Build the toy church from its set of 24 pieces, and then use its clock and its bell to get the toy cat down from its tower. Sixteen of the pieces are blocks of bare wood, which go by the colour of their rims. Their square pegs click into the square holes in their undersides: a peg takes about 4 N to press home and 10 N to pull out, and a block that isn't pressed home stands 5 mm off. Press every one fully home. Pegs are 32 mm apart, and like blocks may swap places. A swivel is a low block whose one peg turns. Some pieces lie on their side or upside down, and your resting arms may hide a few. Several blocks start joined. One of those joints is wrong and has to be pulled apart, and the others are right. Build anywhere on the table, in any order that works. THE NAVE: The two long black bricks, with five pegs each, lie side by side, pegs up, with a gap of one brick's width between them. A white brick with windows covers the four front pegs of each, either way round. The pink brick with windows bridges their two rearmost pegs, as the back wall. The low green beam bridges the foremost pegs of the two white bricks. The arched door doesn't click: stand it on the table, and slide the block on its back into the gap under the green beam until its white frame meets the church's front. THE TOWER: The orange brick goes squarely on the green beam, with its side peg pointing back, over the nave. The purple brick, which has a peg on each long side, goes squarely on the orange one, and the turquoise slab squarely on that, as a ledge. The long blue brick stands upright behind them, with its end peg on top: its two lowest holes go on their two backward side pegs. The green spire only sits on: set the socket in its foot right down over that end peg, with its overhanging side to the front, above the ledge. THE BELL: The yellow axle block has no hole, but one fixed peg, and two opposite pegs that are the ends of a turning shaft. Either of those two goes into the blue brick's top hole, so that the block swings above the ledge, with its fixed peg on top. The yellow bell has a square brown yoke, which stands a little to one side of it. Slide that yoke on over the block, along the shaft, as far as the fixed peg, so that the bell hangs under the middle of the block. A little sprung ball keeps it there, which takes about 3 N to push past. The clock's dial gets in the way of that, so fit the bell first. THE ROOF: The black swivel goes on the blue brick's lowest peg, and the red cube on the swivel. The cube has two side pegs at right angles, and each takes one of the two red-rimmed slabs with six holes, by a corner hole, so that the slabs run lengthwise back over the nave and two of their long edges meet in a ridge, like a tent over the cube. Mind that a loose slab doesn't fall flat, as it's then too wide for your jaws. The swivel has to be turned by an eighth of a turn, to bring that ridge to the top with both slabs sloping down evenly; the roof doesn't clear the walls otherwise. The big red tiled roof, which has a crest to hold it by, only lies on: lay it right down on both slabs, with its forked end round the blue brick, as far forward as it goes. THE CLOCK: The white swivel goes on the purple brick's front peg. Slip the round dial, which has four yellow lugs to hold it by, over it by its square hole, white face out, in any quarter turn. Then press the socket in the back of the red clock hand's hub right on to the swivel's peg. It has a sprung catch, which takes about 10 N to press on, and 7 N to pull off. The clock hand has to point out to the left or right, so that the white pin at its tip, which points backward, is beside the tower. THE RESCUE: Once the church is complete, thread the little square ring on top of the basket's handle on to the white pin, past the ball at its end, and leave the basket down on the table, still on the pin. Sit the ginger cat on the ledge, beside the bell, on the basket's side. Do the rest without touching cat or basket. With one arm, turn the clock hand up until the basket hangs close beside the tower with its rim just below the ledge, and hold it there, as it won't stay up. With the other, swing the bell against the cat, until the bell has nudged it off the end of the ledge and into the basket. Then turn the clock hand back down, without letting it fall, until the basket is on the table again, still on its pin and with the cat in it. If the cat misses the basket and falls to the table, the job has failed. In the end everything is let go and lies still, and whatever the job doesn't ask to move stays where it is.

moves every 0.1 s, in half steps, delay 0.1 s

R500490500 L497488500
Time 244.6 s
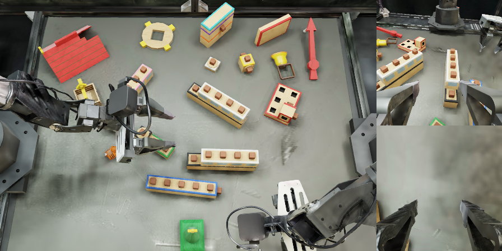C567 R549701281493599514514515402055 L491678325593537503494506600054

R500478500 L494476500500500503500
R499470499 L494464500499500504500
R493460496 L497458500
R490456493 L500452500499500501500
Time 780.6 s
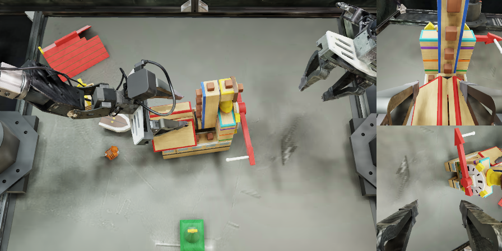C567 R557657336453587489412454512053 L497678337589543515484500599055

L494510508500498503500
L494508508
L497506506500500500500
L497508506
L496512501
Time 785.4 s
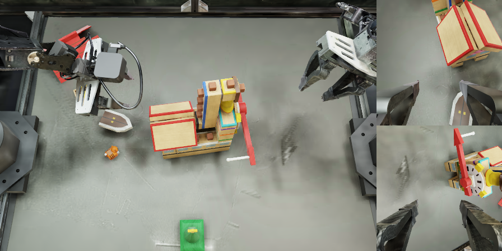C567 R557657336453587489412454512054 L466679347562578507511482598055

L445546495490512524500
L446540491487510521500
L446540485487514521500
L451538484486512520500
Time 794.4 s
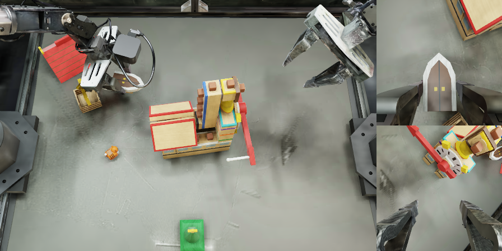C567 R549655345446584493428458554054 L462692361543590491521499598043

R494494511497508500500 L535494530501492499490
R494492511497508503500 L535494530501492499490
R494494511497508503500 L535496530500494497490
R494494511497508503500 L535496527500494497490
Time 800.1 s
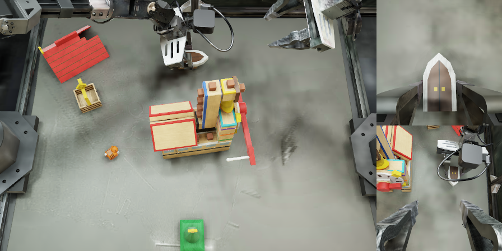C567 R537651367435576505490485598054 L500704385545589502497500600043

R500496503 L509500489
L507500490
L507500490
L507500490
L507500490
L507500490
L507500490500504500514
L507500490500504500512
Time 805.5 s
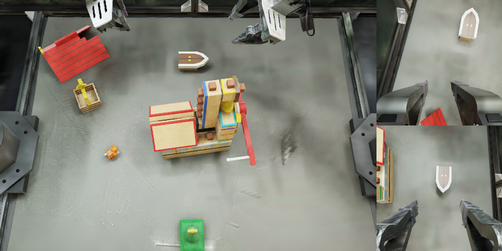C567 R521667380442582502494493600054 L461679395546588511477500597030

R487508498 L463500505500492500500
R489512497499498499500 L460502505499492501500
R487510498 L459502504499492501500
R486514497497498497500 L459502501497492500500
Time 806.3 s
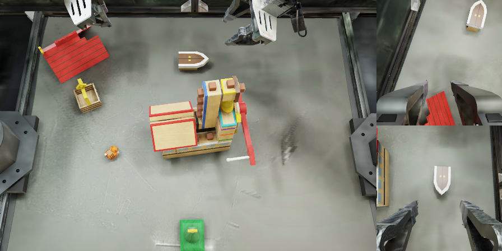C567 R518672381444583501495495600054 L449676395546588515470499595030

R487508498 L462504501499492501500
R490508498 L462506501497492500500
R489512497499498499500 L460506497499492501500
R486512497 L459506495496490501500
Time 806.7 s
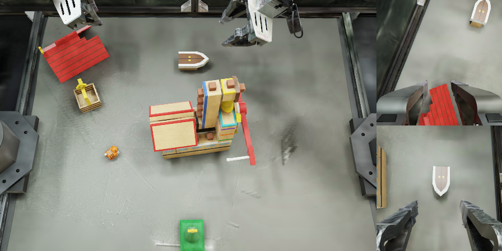C567 R517674382445583501495496600054 L444675395545587518466499594030

R489514497500500497500 L459506495496490501500
R487512496 L458508494496490501500
R486510497499498499500 L456506495499490501500
R487510498 L458508494497490500500
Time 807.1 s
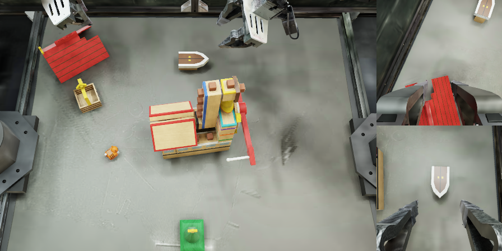C567 R515676383446584501495496600054 L438674394545587519462499593030

R489510497 L463510497497492500500
R490510498499500499500 L463510494496490501500
R489512497 L463510491496490501500
R489512497 L461510488497490500500
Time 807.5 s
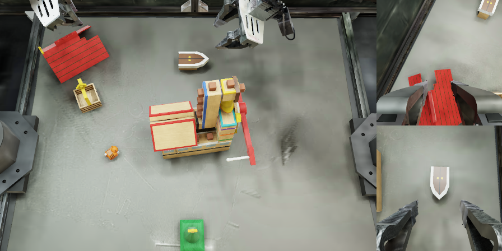C567 R514679384447585499496498600054 L433673393544587522459498591030

R487512496 L459510490497488500500
R487512496500500497500 L461512488496490501500
R489510497 L461512488496490501500
R489512497 L461512488496490501500
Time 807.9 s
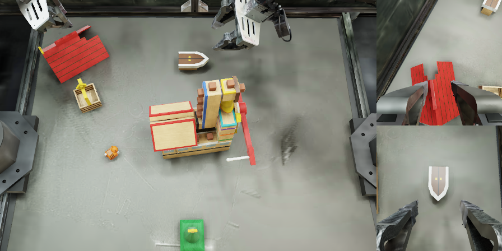C567 R512681384448585500496498600054 L427673392544587524454498589030

R490510496 L466512491496490501500
R489512494 L469516488496490501500
R486514494499498499500 L466518485497490500500
R483516494 L465520484497490500500
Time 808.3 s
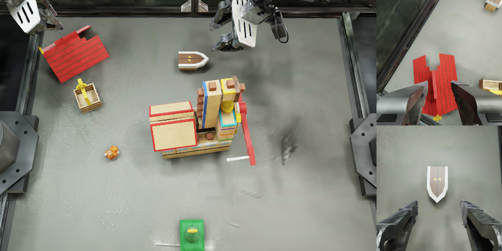C567 R511684385448586500496498600054 L422673390543586526451498587030

R484514496 L465520487497488500500
R487514496 L469520488496490501500
R487510496 L472518488496490501500
R490506493500500500500 L479518490494492500500
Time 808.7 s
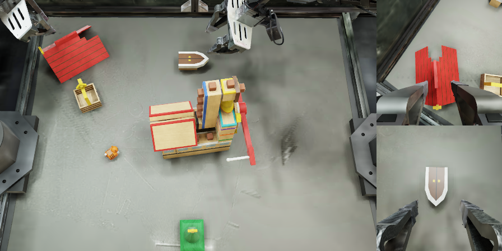C567 R510687385449586499497499600054 L417674388542586529446497584030

R492504494 L487522496494494500500
R490504493 L494530500494496500500
R490504493 L497530503496496501500
R492504494 L497532503493496501500
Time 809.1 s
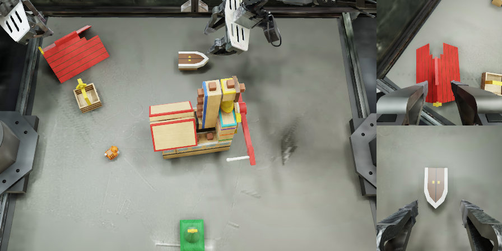C567 R509689385449586499497499600054 L416675387541586531445497583030

R492506491 L500532500493498501500
R490502493 L501532499493498501500
R492504491 L500530497494498500500
R492502491500498500500 L503530497494498500500
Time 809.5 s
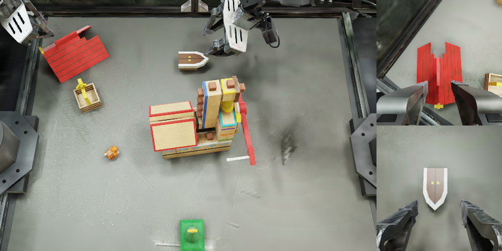C567 R508690386450586499497499600054 L416677388541586531444497583030

R493500493 L501530496493498501500
R492500491 L503528497493500501500
R492504491 L503528497493500501500
R490504493 L501528499493500501500
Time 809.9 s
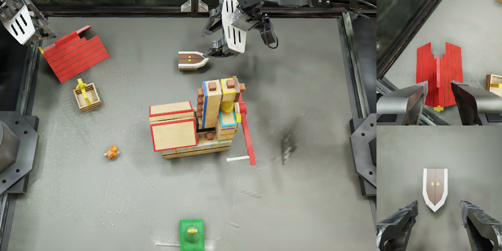C567 R507691386450586499497499600054 L416679389541586531443497582030

R490506493 L503528497493500501500
R490506493 L503528497494500503500
R490506493 L506528497
R489502491 L504528496493500501500
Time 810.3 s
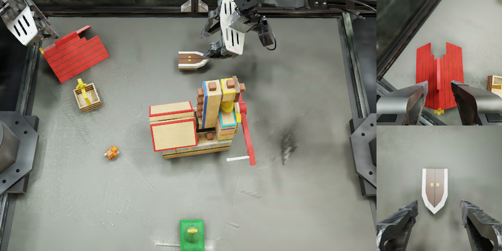C567 R506693386450587499497499600054 L417680389541586531444497582030

R492500491 L503524494493498501500
R493496493 L500520494493498501500
R494496491 L499520493493498501500
R494494491 L499520493493500501500
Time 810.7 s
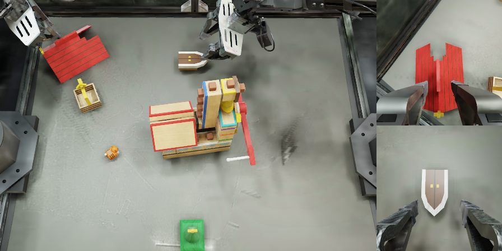C567 R506694386450587499497500600054 L418681390541586531444497583030

R496496493 L497520494493498501500
R496494493 L497512497
R497494497 L499508499
R500496497 L499506499
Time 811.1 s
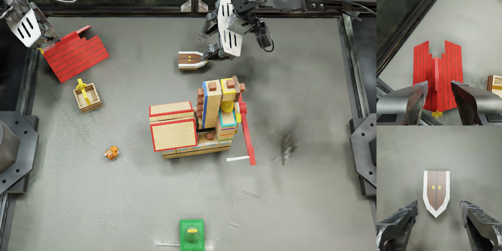C567 R505694385450586499496500600054 L418683389540587529443499582030

R499496499
hold
R500494500
hold
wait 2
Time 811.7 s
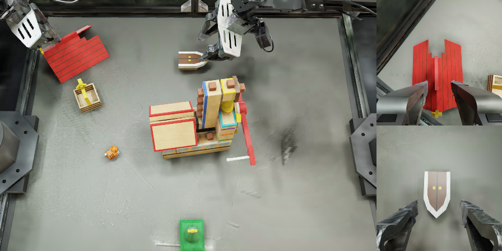C567 R505693385450586499496499600054 L418684389540587529443499582030

hold
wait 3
R497510497499502499500 L501506504
R492518494 L503514509
R489518494 L504514510501500499500
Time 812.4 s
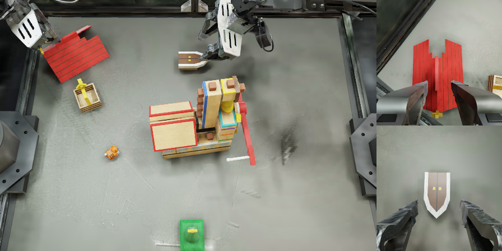C567 R505693385449586499496499600054 L418684389540587529443499582030

R490528496 L506512509
R492530497 L507512507
R492526500 L506510503
R493524501 L506510503
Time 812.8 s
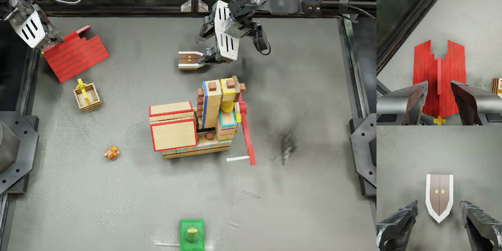C567 R503695384450586499496499600054 L418687391540587529442499581030

R490522501 L507510501
R490524501 L510508502
R490522501 L508508503
R490522501 L507508501
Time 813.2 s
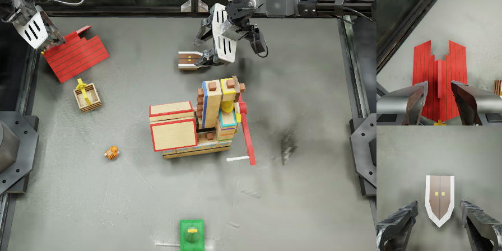C567 R502697384450586499496499600054 L419689391540587530442499581030

R493520501 L507508501
R494522503 L507508501
R493520501 L508508500
R490520501 L507506501
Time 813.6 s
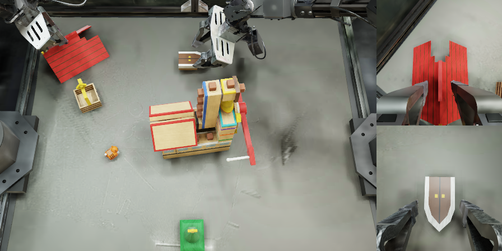C567 R501699384450586499497499600054 L419690392540587530442499581030

R490520501 L507506501
R493520501 L506508500
R494518500 L506506500
R496514501 L507506499
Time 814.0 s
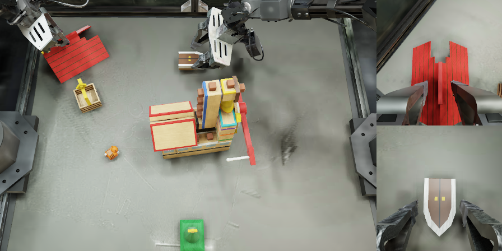C567 R500701384450586499497499600054 L420691392540587530442499581030

R496510501 L507506501
R497510500 L508508503
R497510503 L507506501
R497510503 L506504500
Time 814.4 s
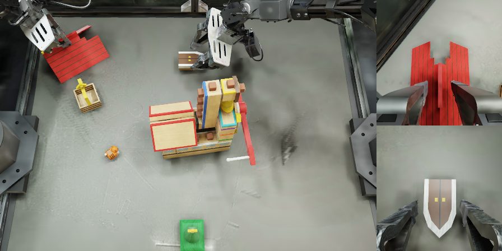C567 R500701384450586499497499600054 L421693393540587529442499581030

R499508501 L506500497
R500506500 L504498499
L504498499
hold
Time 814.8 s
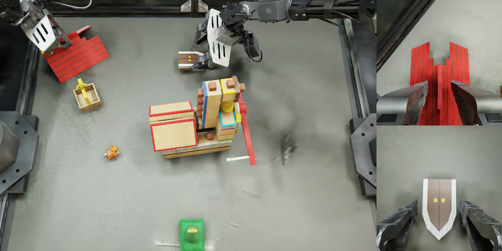C567 R500702384450587499497500600054 L421693393540587529442499581030

hold
hold
hold
hold
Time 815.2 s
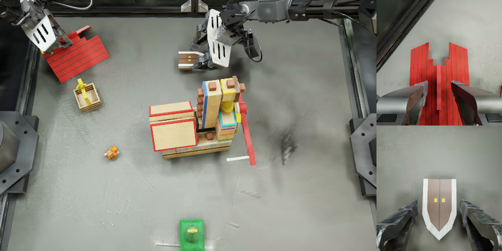C567 R500702384450587499497500600054 L421693393540587529443499582030

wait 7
R500500500499502501460 L500500500501500499470
R500498503500502500460 L499500501501498499470
R501502499500502500460 L497500500500498500484
R500500500500500500460 L497502500
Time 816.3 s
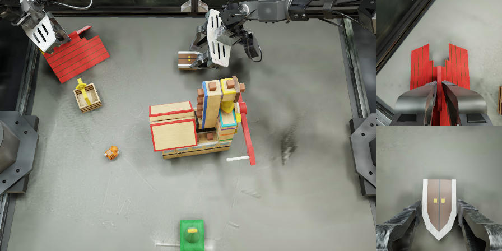C567 R500702384450586499497500600044 L422693393541586530443499582005

R501500499500500500460
hold
hold
hold
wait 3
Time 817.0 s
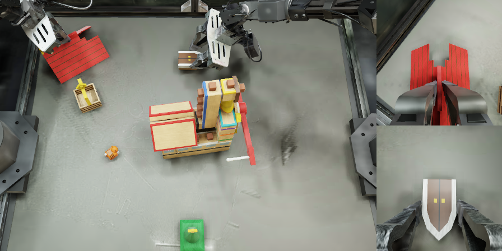C567 R500702384450586499497500600044 L421693393541586530443499582005

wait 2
R497488500 L500490503501500499496
R494476503500500503490 L501480507504500499496
R491470506501500504490 L503472511
R489458508503500506490 L504468513
R486448511504500507490 L504462513507502499496
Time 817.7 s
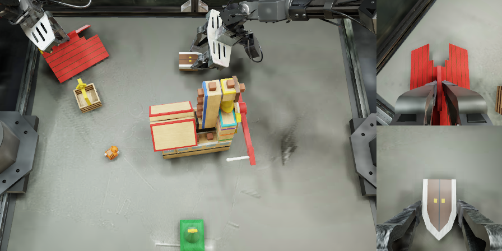C567 R500702383450587498497501600044 L421691393541586530442499582005

R486444511506500506490 L503458514507502499496
R486452511506500506490 L504468513
R493454510507498504490 L506466511
R496450510510496504490 L504464510
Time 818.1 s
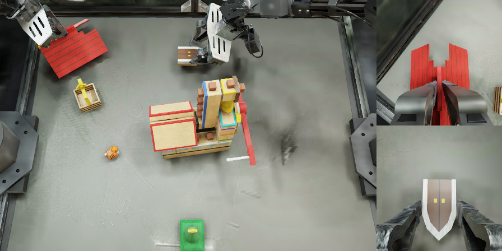C567 R499697384449586499497499600044 L422686393541586531443498582005

R496446513511496506490 L504456510506502500496
R496452513510496504490 L506462509
R501462516514492503490 L510462507507504499496
R508472517521490502490 L511458509509504497496
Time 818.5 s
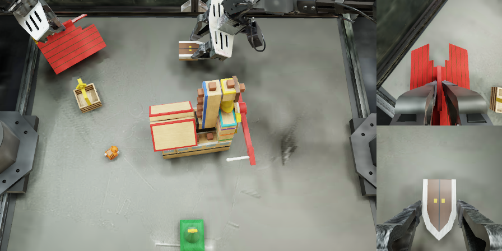C567 R500692385449586502495495600044 L421682394541586531442498582005

R512476521527488502490 L511456509510504499496
R513484519521490502490 L510464507507504499496
R513484516520488500490 L511462506507506499496
R515488516521488499490 L510460504508506500496
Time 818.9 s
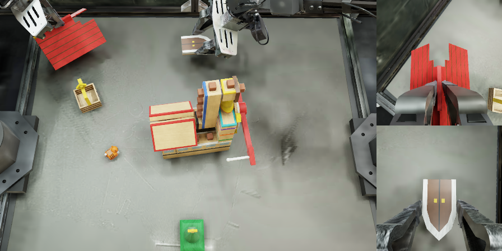C567 R502691387449586509488483598044 L422677394542585533444496582005

R517484520525486500490 L511454506510506499496
R515486516520488500490 L511462506510504499496
R514484517520488500490 L510464504507504499496
R517486517521488499490 L511460503508504500496
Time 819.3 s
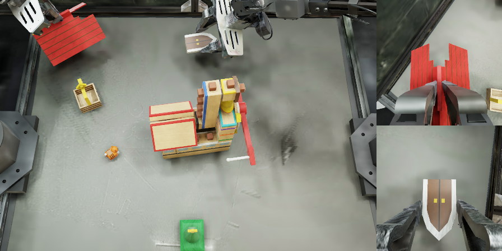C567 R505690389449585514480472594044 L423672393542584535445493583005

R518486519524486499490 L513456502510506499496
R515486519521488499490 L510464502509506497496
R517486517520488497490 L511464500507504499496
R518486516523486497490 L516464496507506499496
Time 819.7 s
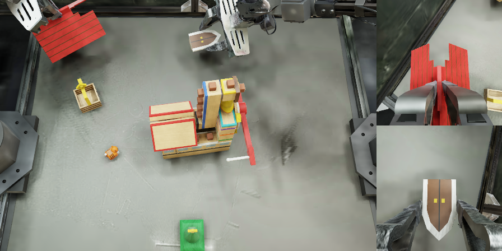C567 R507690390449584520472462588044 L424668392543583536447491584005

R520486517525484497490 L520460495507506499496
R514484517520490500490 L516468496507506499496
R513484516518490499490 L517472495506506500496
R514486514523486497490 L521472490504506499496
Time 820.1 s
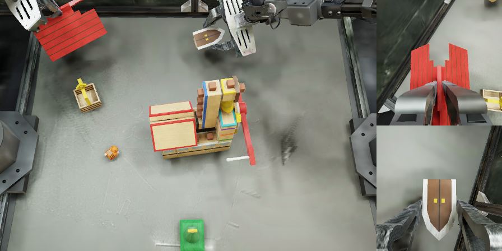C567 R510689392449582525465453581044 L426664390544582537449489585005

R517484514525482497490 L526470486504506499496
R513486513518488499490 L520474492504506499496
R513486513518488499490 L523478489504506499496
R514486511521486496490 L524478490504506499496
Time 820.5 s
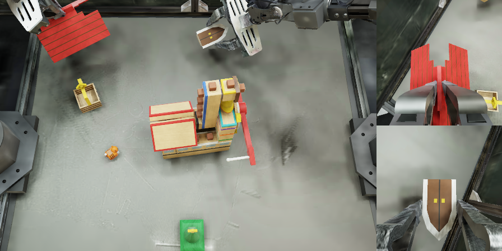C567 R512688393448580530457445572044 L429661387545581536451489586005

R517484512524484496490 L528476486504508499496
R514486511520486497490 L523480489503506497496
R514486511520486497490 L523480489503506497496
R514486511523486497490 L524482488503506497496
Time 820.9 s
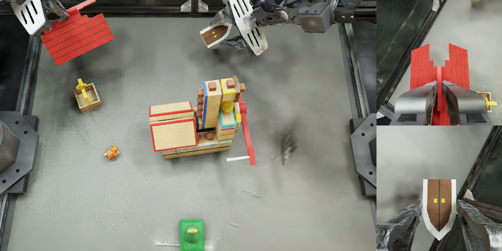C567 R515687393447578534450439562044 L432659384547581535454489588005

R515484510523484497490 L528480483501508499496
R510486507520486497490 L524482488501506499496
R510486510520486497490 L523484489503506500496
R511486506521484496490 L526484486503506497496
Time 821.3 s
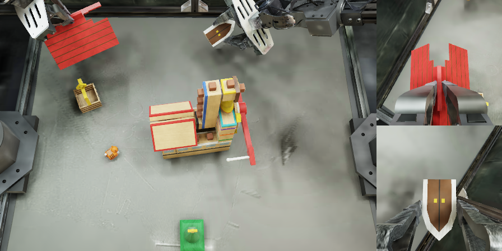C567 R517686394446575538444434550044 L436659381548582533456490589005

R513484507523484497490 L529484481503506497496
R510486507517488497490 L523486486501506499496
R511488506518486496490 L524488488501506499496
R511488503521484496490 L526488486501506499496
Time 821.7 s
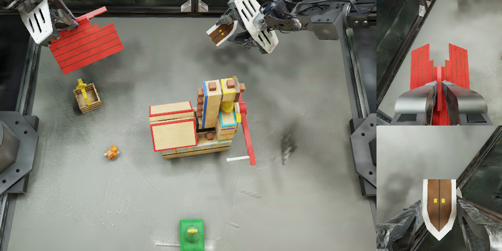C567 R519685393444572541438431538044 L439658377549582531458490590005

R511488503524482496490 L529488481501506499496
R508488503520486497490 L523486489503506497496
R510488502518486496490 L523486486503506497496
R511488500521484496490 L523488483501506499496
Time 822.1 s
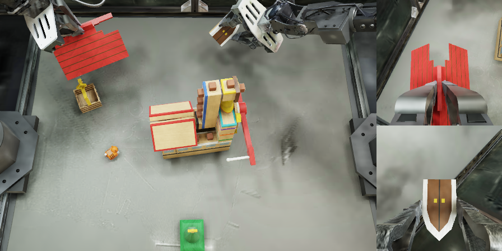C567 R520684393442569543434429525044 L442658373550582529461491592005

R511488500523482495490 L529488478501508499496
R508488503517486497490 L524490485501506499496
R508490500517486497490 L521488485501506499496
R510490499520484497490 L521488482501506496496
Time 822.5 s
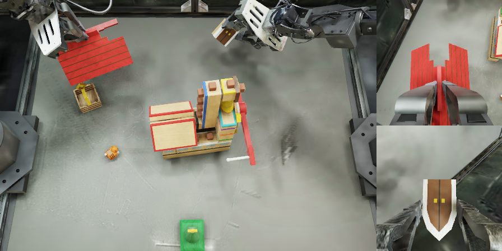C567 R522683392440566545430429511044 L445658370550582527463492593005

R510486499524482496490 L526486478501506496496
R508490500518486496490 L520490483
R507488499517486497490 L521490482501506499496
R509492494518484496490 L520490480501506499496
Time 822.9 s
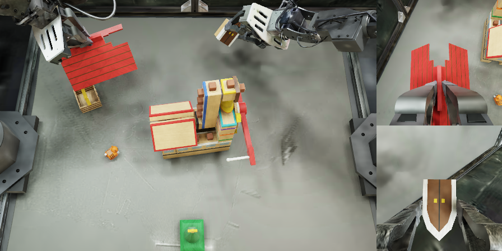C567 R524681390437563546428430497044 L448657366552582525465493594005

R510490493523482497490 L523492475501508499496
R507490496517486497490 L519492482501506499496
R506492494517486497490 L517492480501506499496
R509494492520484495490 L519492476500506497496
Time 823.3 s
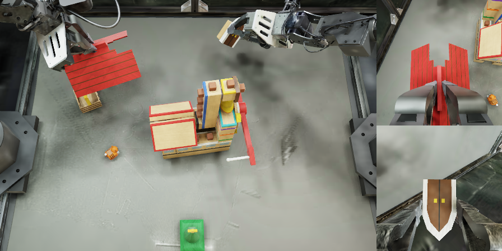C567 R525680388434560546428433483044 L450657362553582523468494595005

R510494490521482496490 L520492472500508497496
R507494493516486499490 L516494479501506499496
R506498492517486497490 L516494479500506500496
R507500490518484496490 L516494476
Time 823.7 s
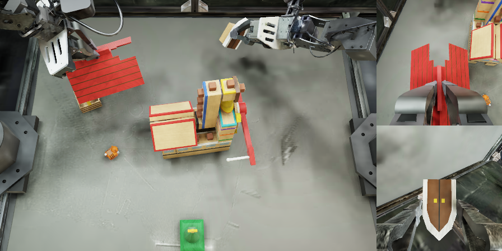C567 R526680386431556545429437469044 L452656357554582521471495595005

R509500489518482496490 L517494472500506497496
R506498492516486496490 L517492478501506499496
R506502492516484496490 L516494479501506499496
R506506489517482495490 L516494476501506499496
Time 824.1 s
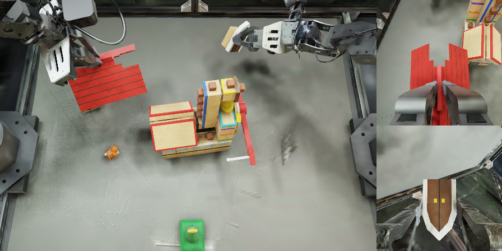C567 R528680383428554544431443456044 L454656353555582519473496596005

R506506486518480493490 L516494470500508497496
R506504492514486495490 L513494476501508499496
R506506492514486495490 L512496478500506497496
R507510487517482495490 L512498475500506500496
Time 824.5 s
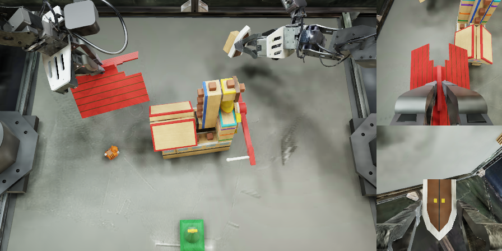C567 R528680381425552541434450444044 L456655348556581516476497597005

R506512486518480493490 L513498470500506500496
R504508490513486496490 L512496475501506499496
R506512489513486496490 L512496475501506499496
R506514486514482495490 L513496473500506497496
